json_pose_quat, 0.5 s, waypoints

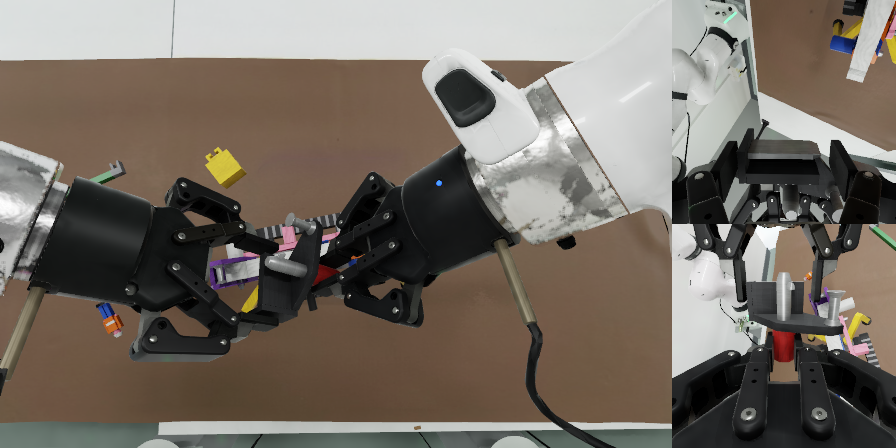R 451 8 425, -36 69 -63, 90 7 -43, 21. L 444 60 430, -25 -73 -64, 90 7 -43, 70. Camera 462 0 748, 11 0 -99, 0 -100 0
{"right": {"position": [0.451, 0.008, 0.425], "rotation": [0.416, -0.673, -0.603, -0.106], "gripper": 0.021}, "left": {"position": [0.444, 0.060, 0.430], "rotation": [0.136, 0.547, 0.720, -0.405], "gripper": 0.070}}

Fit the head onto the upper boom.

{"right": {"rotation": [0.415, -0.673, -0.602, -0.106], "gripper": 0.000}, "left": {"position": [0.443, 0.054, 0.430], "rotation": [0.141, 0.549, 0.717, -0.405]}}
